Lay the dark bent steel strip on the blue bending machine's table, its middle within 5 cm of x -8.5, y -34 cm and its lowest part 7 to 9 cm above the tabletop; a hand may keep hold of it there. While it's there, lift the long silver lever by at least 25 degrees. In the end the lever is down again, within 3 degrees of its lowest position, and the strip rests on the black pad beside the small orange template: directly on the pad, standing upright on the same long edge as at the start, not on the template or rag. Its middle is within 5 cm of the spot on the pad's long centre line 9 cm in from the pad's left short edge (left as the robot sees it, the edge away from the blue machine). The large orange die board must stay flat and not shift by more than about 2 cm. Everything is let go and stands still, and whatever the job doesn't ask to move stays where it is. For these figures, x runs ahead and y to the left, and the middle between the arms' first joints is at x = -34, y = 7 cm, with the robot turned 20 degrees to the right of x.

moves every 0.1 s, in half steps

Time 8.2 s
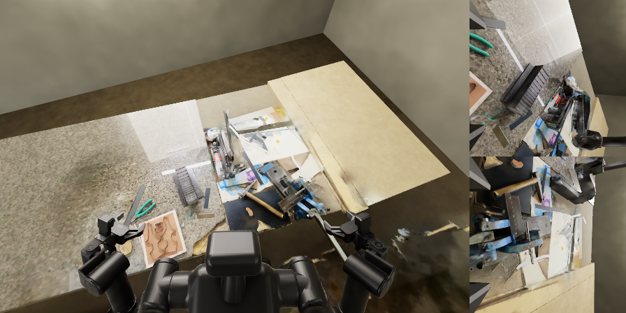C562 R601733299469557576593500537107e590744201 L387732300532557576592501460107e398748206

L498500501e497498500
L495502504498504504500e487490497
L489502509495506509500e472478494
L486504514491510515500e458466493
L485504520491514520500e448456493
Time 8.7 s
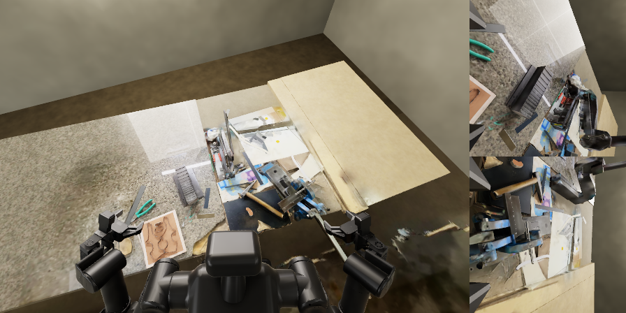C562 R601733299469557576593500537107e590744201 L385732303531562572589507455107e392743205

L485506525489518522500e441444494
L487506531488520523500e435432499
L492508538487524526500e431422507
L501510546487528526500e429412517
L510514554488530523500e429404530
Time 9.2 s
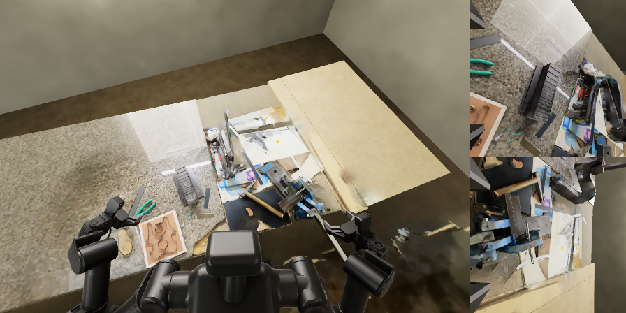C562 R601733299469557576593500537107e590744201 L383733313530574561575521437107e376725208

L521518560488532520500e433400544
L535522565487532519500e440398559
L550530568487534516500e447398574
L568536571489536512500e458402588
L582546570489534506500e471412601
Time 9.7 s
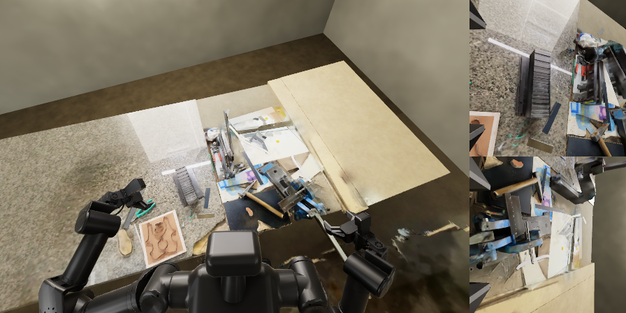C562 R601733299469557576593500537107e590744201 L396738332536581545550524417107e363701225

L598554567490534500500e484422613
L612562561490532498500e497434621
L622568555491530495500e511450628
L635574545490528490500e523466630
L640574536490524488500e535478626
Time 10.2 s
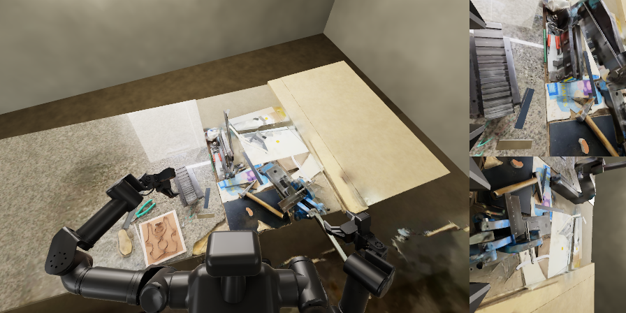C562 R601733299469557576593500537107e590744201 L427752347552580530528517406107e365688255

L644572528490520488500e544492621
L645574516490516485500e552506612
L643570508491514482500e556516601
L634568500490510485500e559522589
L624562494491508486500e557528577
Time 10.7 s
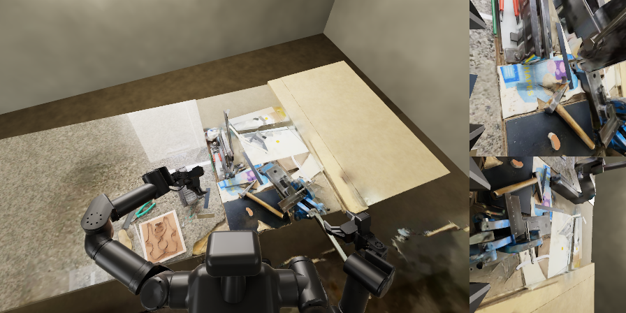C562 R601733299469557576593500537107e590744201 L462767352566573519519507402107e377689280

L612552489491506486500e554528564
L596544489491504486500e549528551
L576536489494502489500e542524538
L555528489495500494500e531518526
L532518492e517512515
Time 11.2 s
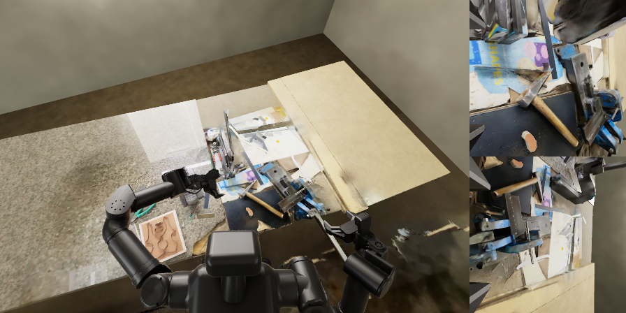C562 R601733299469557576593500537107e590744201 L482775350573567514518501402107e387694291

L513508497e508506507
hold
hold
hold
hold
R507520489496498498494 L505506503500500497460
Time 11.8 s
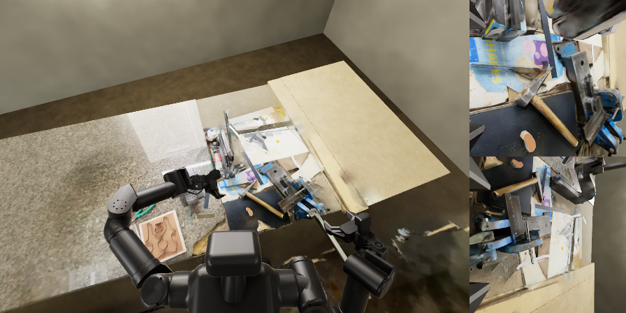C562 R602733299469558576593500538106e589744199 L483776350573567514518500402103e388696291

R514540479495494497494 L509512508500500497460
R522568464489490496483 L514522511499500496460
R529584456486490496486 L519524513501500494460
R531596449483490495477 L521532516501498494466
R531598446482488494484 L524534520501498494479
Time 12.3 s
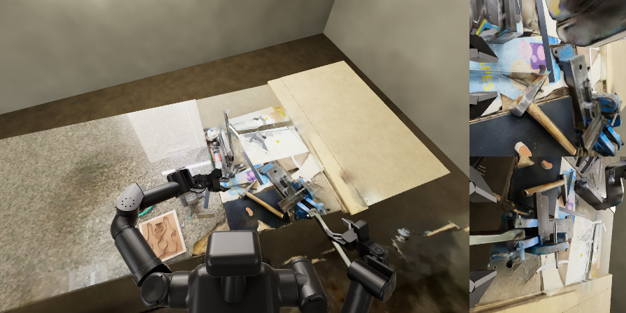C562 R608751290466566567588498547081e583740188 L487781354576563515519500402036e393701294

R531596446483488495478 L525542518501498492492
R531592449483488495486 L527548517501498492500
R524576460486492496484e505470475 L518552509499500496495
R518558468490492498491e510474481 L513546503
R508532481494496499495 L507534499498500501495
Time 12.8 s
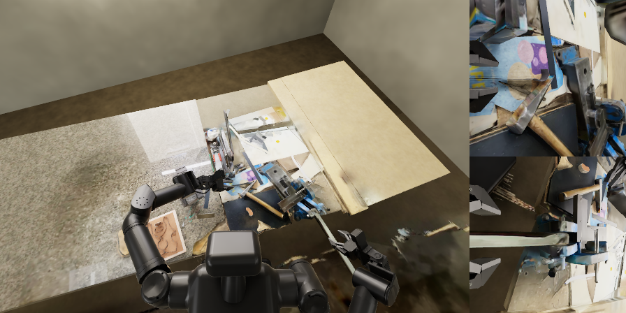C562 R614769281464574557584499554057e583734182 L491791357578560516520500402028e400709296

R504512492 L506526498
L502514499500500500473
L500506497500500500474
L499502498500500500486
Re509486495 L500500500
